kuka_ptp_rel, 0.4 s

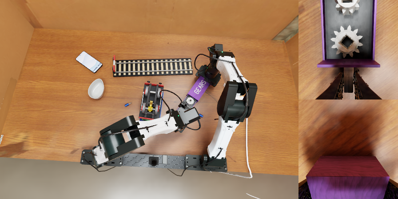R joints -2 130 102 -60 0 31, 440 -272 27, 1 0 -100, -55 -84 -1, 70. L joints -64 115 73 -33 -9 -29, 205 -112 27, 25 -17 -95, -56 -83 0, 10. Camera 28 31 901, 31 1 -95, 5 -100 1

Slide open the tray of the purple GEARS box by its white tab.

R: PTP_REL {A1 -0.05, A2 -0.01, A3 0.00, A4 0.00, A5 -0.11, A6 -0.02}
R: GRIP(62.2)
L: PTP_REL {A1 -0.01, A2 -0.08, A3 -0.27, A4 0.18, A5 0.01, A6 -0.03}
L: GRIP(0.0)
